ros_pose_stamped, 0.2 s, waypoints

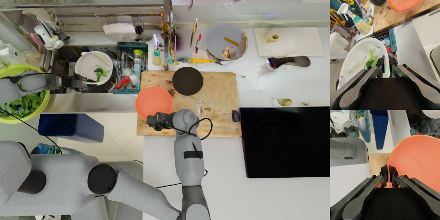R 271 -349 103, 20 52 -83, 98 -13 15, 6. L 490 -51 122, 28 -64 -71, -92 4 -40, 10. Camera 39 -426 1109, 28 -1 -96, -2 -100 0
right_pose: {position: {x: 0.2706, y: -0.3487, z: 0.1031}, orientation: {x: -0.705, y: -0.646, z: -0.263, w: 0.131}}
right_gripper: {position: 0.0062}
left_pose: {position: {x: 0.4905, y: -0.0514, z: 0.1223}, orientation: {x: 0.589, y: -0.714, z: 0.365, w: 0.104}}
left_gripper: {position: 0.0101}

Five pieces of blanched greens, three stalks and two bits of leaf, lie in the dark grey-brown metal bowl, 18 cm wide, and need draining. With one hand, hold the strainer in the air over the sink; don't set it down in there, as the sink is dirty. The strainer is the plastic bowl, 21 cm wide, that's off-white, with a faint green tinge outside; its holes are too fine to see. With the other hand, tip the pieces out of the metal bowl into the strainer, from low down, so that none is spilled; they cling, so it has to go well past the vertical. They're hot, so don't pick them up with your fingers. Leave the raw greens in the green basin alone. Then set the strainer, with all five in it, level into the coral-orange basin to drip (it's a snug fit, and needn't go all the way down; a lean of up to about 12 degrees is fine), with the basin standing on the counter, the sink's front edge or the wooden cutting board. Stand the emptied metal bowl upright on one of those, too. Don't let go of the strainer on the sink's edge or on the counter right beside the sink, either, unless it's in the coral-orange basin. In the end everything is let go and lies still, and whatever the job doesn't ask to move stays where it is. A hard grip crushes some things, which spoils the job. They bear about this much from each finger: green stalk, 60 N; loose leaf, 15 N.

right_pose: {position: {x: 0.2696, y: -0.3470, z: 0.0968}, orientation: {x: -0.705, y: -0.645, z: -0.262, w: 0.133}}
right_gripper: {position: 0.0000}
left_pose: {position: {x: 0.4904, y: -0.0513, z: 0.1221}, orientation: {x: 0.589, y: -0.714, z: 0.364, w: 0.104}}
left_gripper: {position: 0.0000}
